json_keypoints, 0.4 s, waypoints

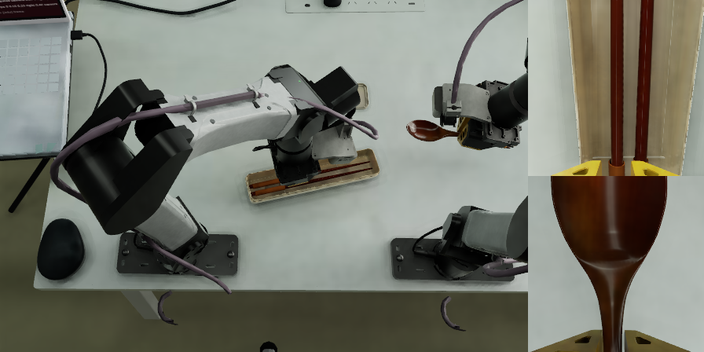R 186 -237 107, 4 28 -96, 100 -7 2, 8. L 142 38 47, 2 -7 -100, -97 -25 0, 12. Camera -186 87 851, 36 0 -93, 2 -100 1
{"right": {"points": [181.2, -270.7, 221.5, 172.3, -235.7, 106.2, 200.2, -237.7, 106.8]}, "left": {"points": [139.1, 46.3, 166.7, 126.3, 34.3, 46.9, 156.9, 42.2, 47.0]}}

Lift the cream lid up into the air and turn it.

{"right": {"points": [167.9, -217.5, 217.1, 162.4, -185.4, 101.2, 182.3, -187.4, 101.5]}, "left": {"points": [193.3, 47.2, 227.5, 181.0, 34.8, 107.8, 210.7, 42.2, 107.9]}}
